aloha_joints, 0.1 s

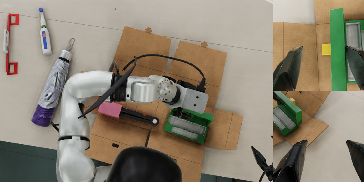R joints 41 -78 -41 -10 59 11 56, 218 -265 127, 57 58 -58, 71 -70 0, 56. L joints -86 37 -71 -7 -55 48 -21, 272 -75 67, 12 -65 -75, -99 0 -15, 60. Camera 77 26 922, 21 7 -98, 33 -95 0
[-1.502, 0.639, -1.240, -0.124, -0.952, 0.839, -0.365, 0.73, 0.709, -1.358, -0.721, -0.175, 1.022, 0.196, 0.973, 0.69]

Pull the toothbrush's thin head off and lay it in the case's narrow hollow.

[-1.521, 0.592, -1.277, 0.057, -0.901, 0.759, -0.506, 0.73, 0.709, -1.358, -0.721, -0.175, 1.022, 0.196, 0.973, 0.69]
